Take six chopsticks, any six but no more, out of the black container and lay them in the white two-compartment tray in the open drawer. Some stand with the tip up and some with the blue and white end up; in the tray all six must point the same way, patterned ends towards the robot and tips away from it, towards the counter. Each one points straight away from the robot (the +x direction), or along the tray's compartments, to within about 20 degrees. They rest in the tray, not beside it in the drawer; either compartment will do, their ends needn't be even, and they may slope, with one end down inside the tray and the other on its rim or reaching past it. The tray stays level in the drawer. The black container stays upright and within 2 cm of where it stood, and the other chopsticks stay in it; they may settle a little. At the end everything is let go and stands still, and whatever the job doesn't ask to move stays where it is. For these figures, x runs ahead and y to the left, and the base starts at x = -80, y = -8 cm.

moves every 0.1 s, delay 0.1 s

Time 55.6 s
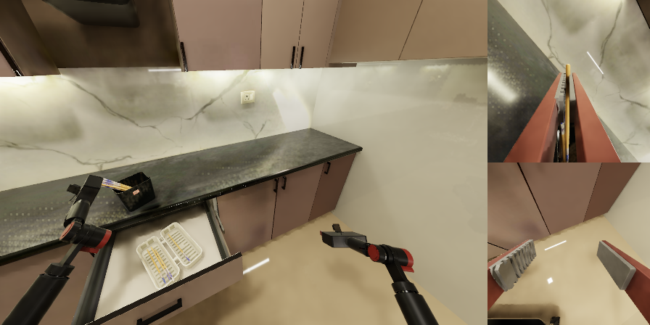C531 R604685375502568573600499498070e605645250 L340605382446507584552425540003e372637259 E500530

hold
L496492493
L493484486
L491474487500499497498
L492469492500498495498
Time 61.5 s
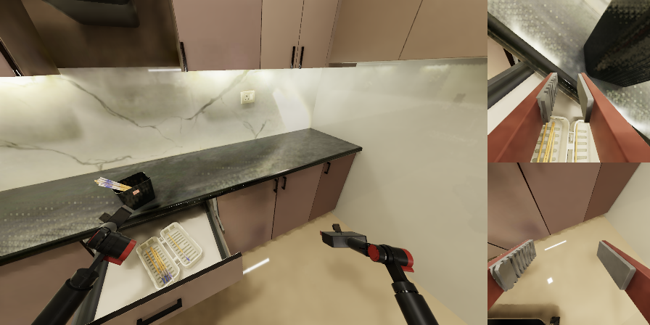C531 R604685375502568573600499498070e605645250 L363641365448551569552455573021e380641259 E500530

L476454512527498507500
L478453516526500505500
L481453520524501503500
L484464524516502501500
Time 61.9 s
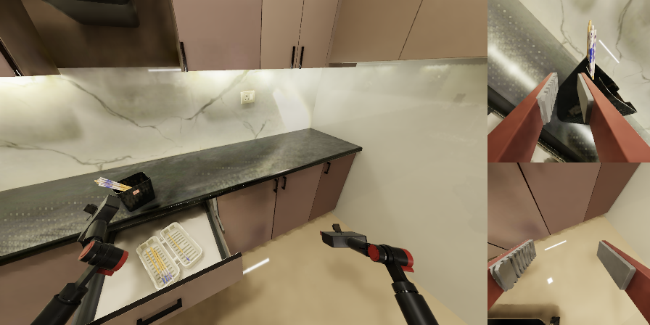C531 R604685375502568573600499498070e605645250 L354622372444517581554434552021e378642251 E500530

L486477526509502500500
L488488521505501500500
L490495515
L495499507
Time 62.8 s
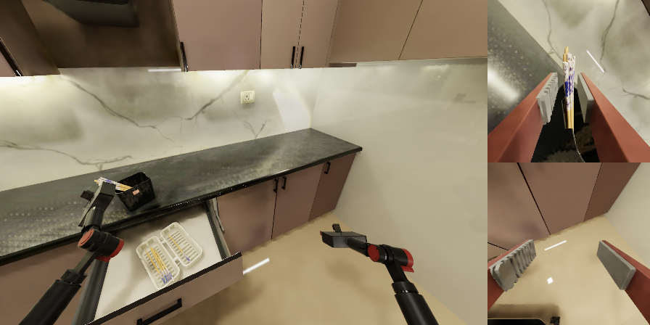C531 R604685375502568573600499498070e605645250 L347613383446506584555427541020e376639257 E500530

L493499510501500497500
L494499509
L497499505
hold
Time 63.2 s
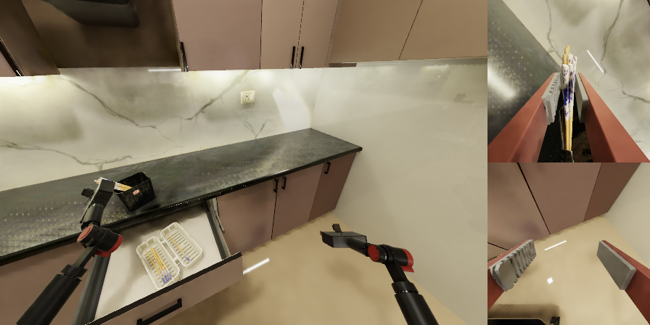C531 R604685375502568573600499498070e605645250 L345613386446507584553425540016e375638260 E500530

hold
hold
L500500500501501500490
L500500500501501500490
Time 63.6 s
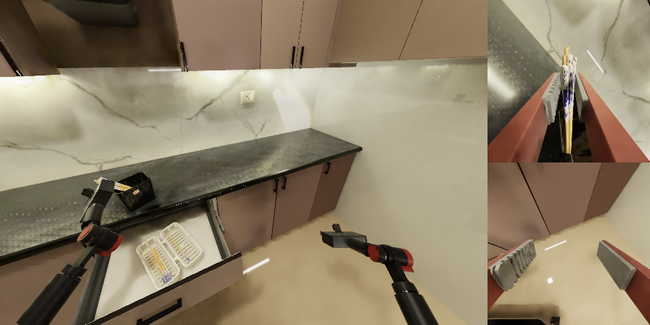C531 R604685375502568573600499498070e605645250 L345613387447507584553425540012e375638260 E500530

hold
hold
hold
hold
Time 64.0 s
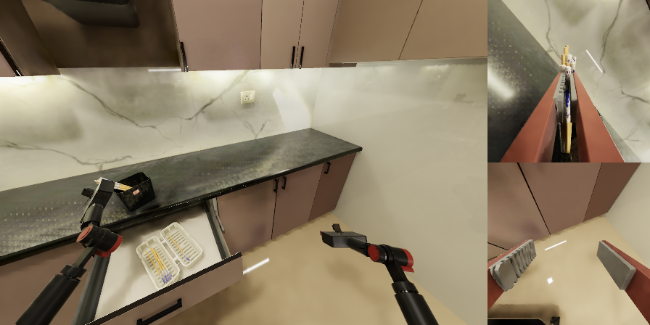C531 R604685375502568573600499498070e605645250 L345613387447507585553425539005e374638259 E500530

L497496498
L495492497
L492488495
L489485493
L488485493500500500496
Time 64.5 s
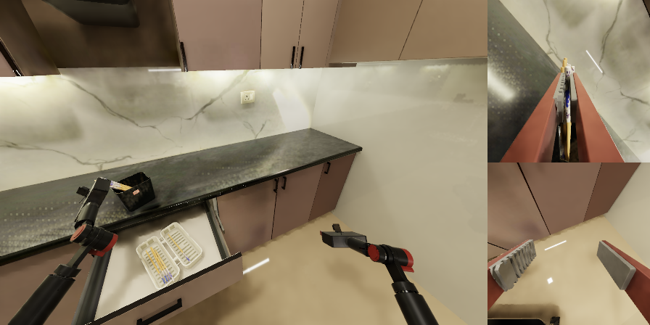C531 R604685375502568573600499498070e605645250 L342610385447507585553425539005e372637259 E500530

L489486494
L494492496
L498498499
hold
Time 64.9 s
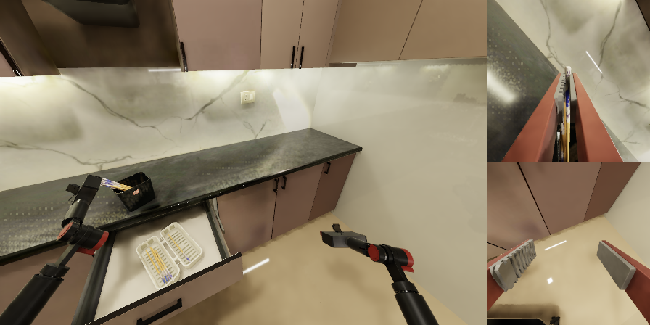C531 R604685375502568573600499498070e605645250 L339605383447507585553425539004e368635258 E500530

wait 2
L497492493
L493485486
L494475488499500501497
L497469492498500502497
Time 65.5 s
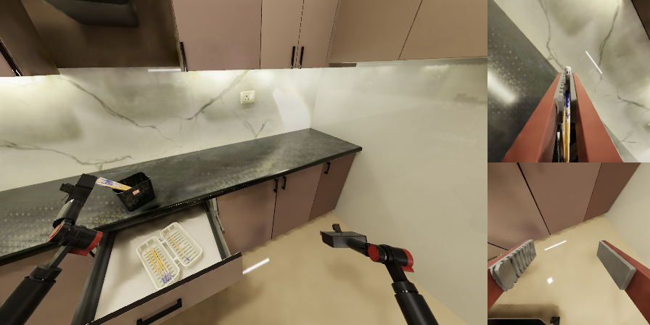C531 R604685375502568573600499498070e605645250 L337601380447507585553425540004e366633258 E500530

L504465501498500504497
L508466509498500504497
L511460514498500505497
L513455516497500506497
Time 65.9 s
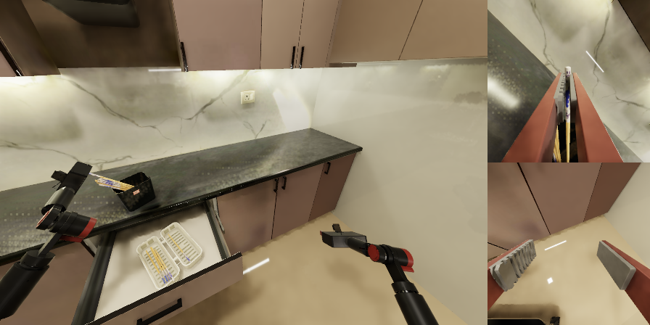C531 R604685375502568573600499498070e605645250 L339587381446507584557430542004e361627266 E500530

L523459512490503504497
L532466507484505502497
L537487500479508504497
L538508494474511506497
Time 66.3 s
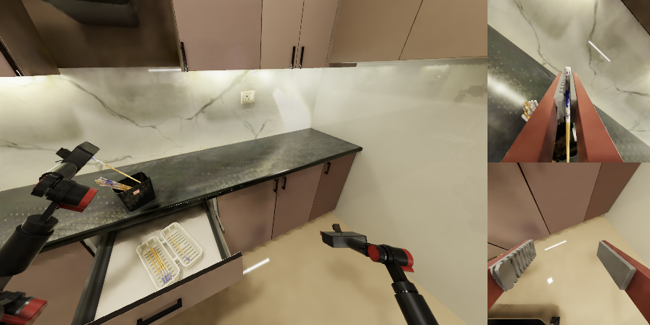C531 R604685375502568573600499498070e605645250 L350574385450519585565443551004e359613284 E500530

L538523492473514509497
L537527492474515512497
L537532491475517514497
L536532490476519514497
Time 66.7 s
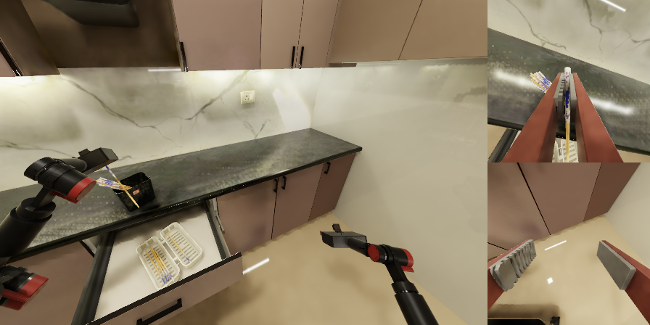C531 R604685375502568573600499498070e605645250 L366584381462545581582477552004e358603292 E500530

L535535488476520514497
L535536488478521514497
L535537488479523514497
L535538487479524515497
